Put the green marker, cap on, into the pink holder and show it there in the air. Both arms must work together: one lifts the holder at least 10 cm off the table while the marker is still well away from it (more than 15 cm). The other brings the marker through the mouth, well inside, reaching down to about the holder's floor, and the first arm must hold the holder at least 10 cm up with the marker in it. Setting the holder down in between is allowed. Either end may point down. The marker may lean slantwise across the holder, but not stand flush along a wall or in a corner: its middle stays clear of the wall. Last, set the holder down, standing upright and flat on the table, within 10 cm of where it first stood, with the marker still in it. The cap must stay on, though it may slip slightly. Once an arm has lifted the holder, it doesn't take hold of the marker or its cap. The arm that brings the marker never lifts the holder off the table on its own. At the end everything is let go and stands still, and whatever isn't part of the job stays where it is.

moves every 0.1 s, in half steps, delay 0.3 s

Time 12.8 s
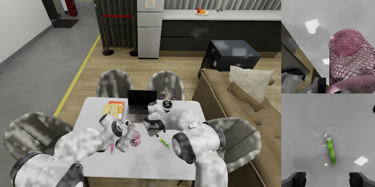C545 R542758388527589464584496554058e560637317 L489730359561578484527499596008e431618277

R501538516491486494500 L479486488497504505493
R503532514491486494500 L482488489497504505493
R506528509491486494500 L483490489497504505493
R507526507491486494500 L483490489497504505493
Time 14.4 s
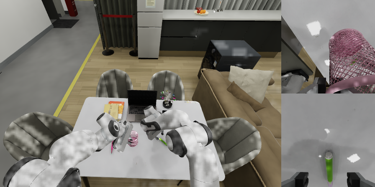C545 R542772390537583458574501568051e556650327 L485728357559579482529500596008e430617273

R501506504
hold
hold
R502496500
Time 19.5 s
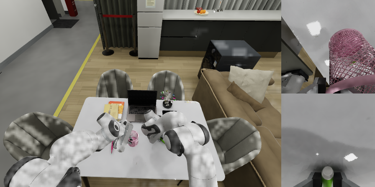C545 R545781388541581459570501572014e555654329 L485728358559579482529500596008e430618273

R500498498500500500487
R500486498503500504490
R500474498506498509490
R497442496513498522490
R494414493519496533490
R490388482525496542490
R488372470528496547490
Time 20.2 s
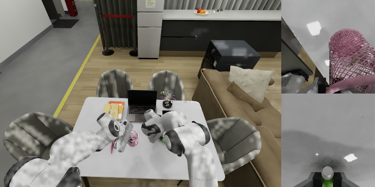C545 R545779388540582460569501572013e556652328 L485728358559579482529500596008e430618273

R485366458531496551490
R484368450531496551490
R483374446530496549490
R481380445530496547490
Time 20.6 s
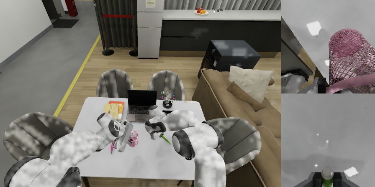C545 R544764389525593471565506575013e562638318 L485728358559579482529500596008e430618273

R479384445532496547490
R477386446532496547490
R475390446534496546490
R475392448533496544490
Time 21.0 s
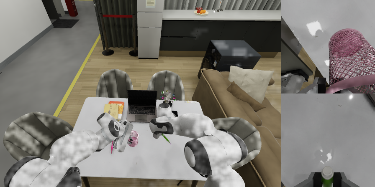C545 R542747384503599484561511578013e567624301 L485728358559579482529500596008e430618273

R471396449533496542490
R469398449533498542490
R464402452533498542490
R457406451533496544490
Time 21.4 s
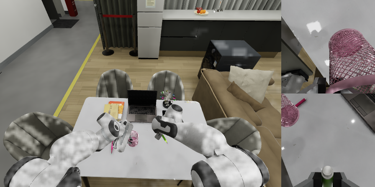C545 R537730377477597498555515582013e566616280 L485728358559579482529500596008e430618273

R454412452532496545490
R452414453530496547490
R447422458528496547490
R445426462528496547490
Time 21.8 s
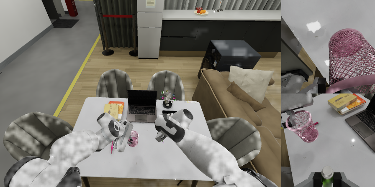C545 R531714370452587514548513587013e565614260 L485728358559579482529500596008e430618273

R441434469528494547490
R438438474528494547490
R433446481528494549490
R432454487528496547490
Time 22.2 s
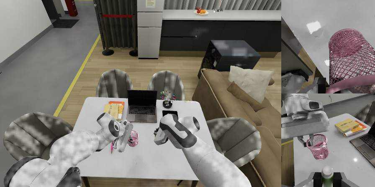C545 R523703364433570524543510590013e567614248 L485728358559579482529500596008e430618273

R452468493519498535490
R457476499516498529490
R458480506514498528490
R459482508514498528490
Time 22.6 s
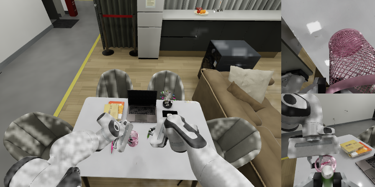C545 R513696361418548530537505593013e569615244 L485728358559579482529500596008e430618273

R467490511511500522490
R471498516508500519490
R471504518506500517490
R472506522503500516490
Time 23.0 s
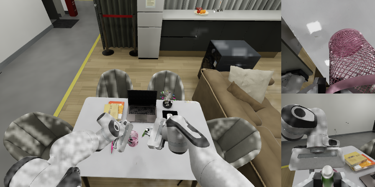C545 R508693360412534532535502594013e570615244 L485728358559579482529500596008e430618273

R472510522503500516490
R474508524503500514490
R475508526503500514490
R473506528502500512490
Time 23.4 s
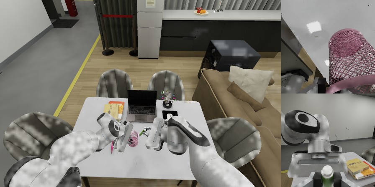C545 R505692360409527532534499594013e570615245 L485728358559579482529500596008e430618273

R477506527500500510490
R481504526500502508490
R485504526497502507490
R487504525497502505490
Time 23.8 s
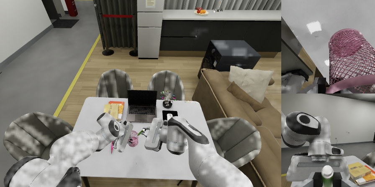C545 R503692360408522532533498595013e570614248 L485728358559579482529500596008e430618273

R487502525497502505490
R487502525497502505490
R488504523
R491508516
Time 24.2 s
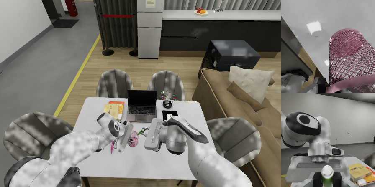C545 R502692360408521532532498595013e570614249 L485728358559579482529500596008e430618273

R496506511
R499502504
hold
R501494496
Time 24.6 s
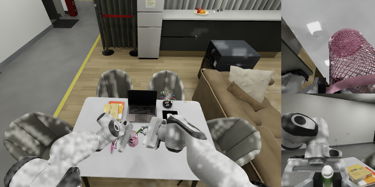C545 R501693363407520532533500594013e569614252 L485728358559579482529500596008e430618273

R503494493
R503496493
R503496493
R503496493
R503496493
R503496493
R503496493
R503496493
R503496493
R503498493
R503500493
R501500496
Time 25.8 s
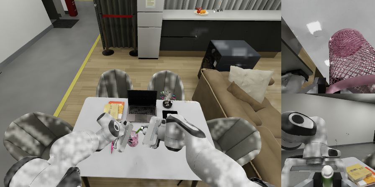C545 R500693364407519532533500594013e569614254 L485728358559579482529500596008e430618273

hold
hold
hold
hold
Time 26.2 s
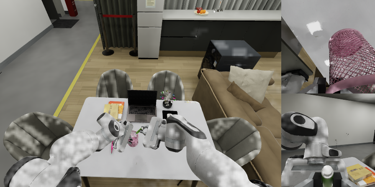C545 R501693363407519533533500594013e569614253 L485728358559579482529500596008e430618273

R495510503
R491520504
R479544508
R470568512
R463590518
R458604525
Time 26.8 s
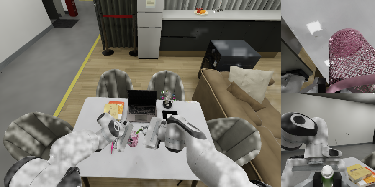C545 R501693363408519533534500594013e569614253 L485728358559579482529500596008e430618273

R455606530
R454600536
R457588537
R459578537498498498490
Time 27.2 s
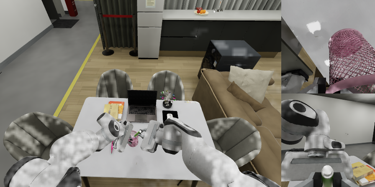C545 R497702362408519534534500594013e567613260 L485728358559579482529500596008e430618273

R464566534
R467556529
R473546526
R476536523
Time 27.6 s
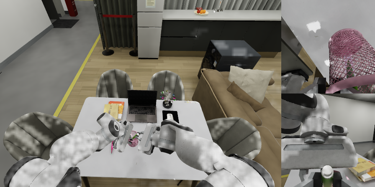C545 R493713363408520533534500594013e564614271 L485728358559579482529500596008e430618273

R482528522
R484524520
R486520519
R485520517
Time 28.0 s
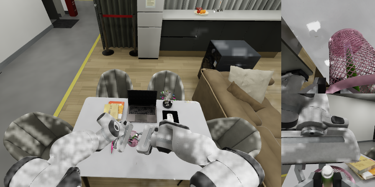C545 R491717365408520533534501594013e563615276 L485728358559579482529500596008e430618273

R485520517500498500525
R487520517500498500525
R490518512500498498523
R495514507
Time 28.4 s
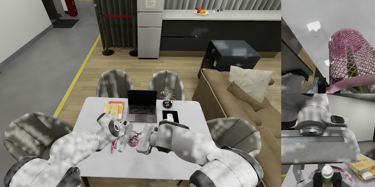C545 R491717365408520533534501594013e563616277 L485728358559579482529500596008e430618273

R498508502
hold
R504494497
R511490494
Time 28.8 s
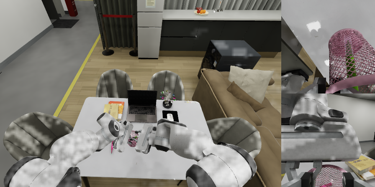C545 R489720367408520533533500594039e561617282 L485728358559579482529500596008e430618273

R518488490
R540482484
R562474475
R587466466
R604456458
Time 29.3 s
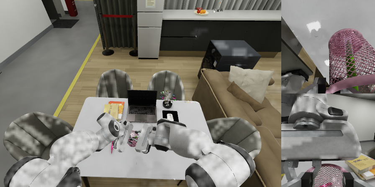C545 R489720368408521533533501594038e562617282 L485728358559579482529500596008e430618273

R599454455
R599454455
R599456455
R603458457
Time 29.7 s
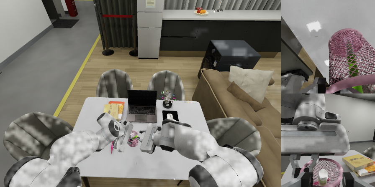C545 R499719367408521533533499594038e564616279 L485728358559579482529500596008e430618273

R584464462
R584466462
R584466461
R594464460
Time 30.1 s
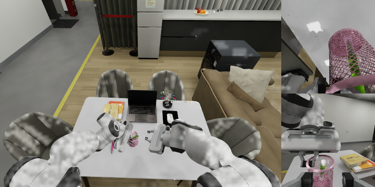C545 R512715365408521533534498594038e568614271 L485728358559579482529500596008e430618273

R578468464
R580466461
R574468461
R572468461
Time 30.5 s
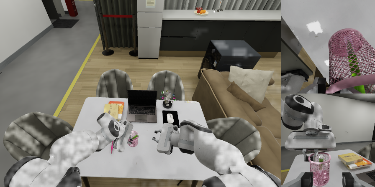C545 R524712363408521533533498594038e570614266 L485728358559579482529500596008e430618273

R556472464
R548474464
R539478463
R536480466
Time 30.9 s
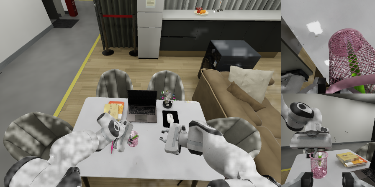C545 R535709362408521533534498594038e572613262 L485728358559579482529500596008e430618273

R534480467
R528480468
R520482469
R518482470
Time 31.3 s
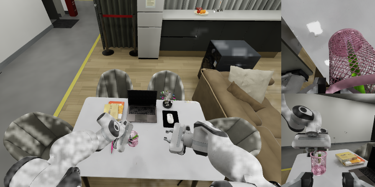C545 R541708361408521533534498594038e573613260 L485728358559579482529500596008e430618273

R518482470
R520482469
R521482471
R517482472
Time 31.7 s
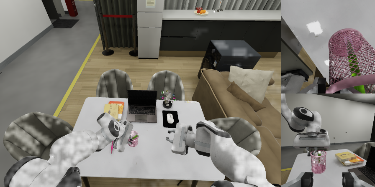C545 R544707361408521533534498594038e573613259 L485728358559579482529500596008e430618273

R511484473
R507484472
R505484473
R503484473
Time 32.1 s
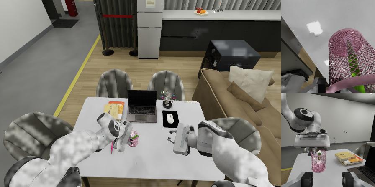C545 R546707360408521533534498594038e574613258 L485728358559579482529500596008e430618273

R505484473
R503486477
R502488481
R500492490
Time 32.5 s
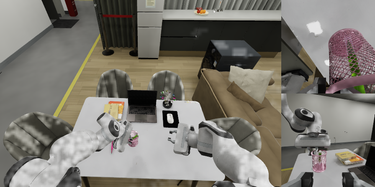C545 R546707359408521533533499594038e574613257 L485728358559579482529500596008e430618273

R499496496
hold
R501504504
R501506506
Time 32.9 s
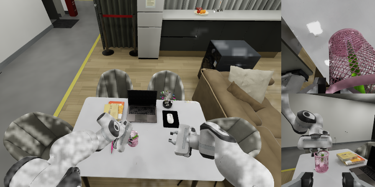C545 R547705357408521532533500594038e574614253 L485728358559579482529500596008e430618273

R501506506
R501506506
R501506506
R501506506
R501506506
R501506506
R501506506
R501506506
R501504506
R501504506
R501502504
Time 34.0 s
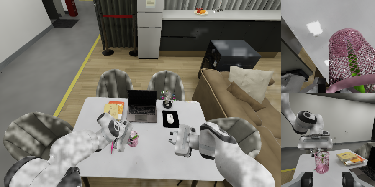C545 R546704356408521532533500594038e573614252 L485728358559579482529500596008e430618273

hold
hold
hold
hold
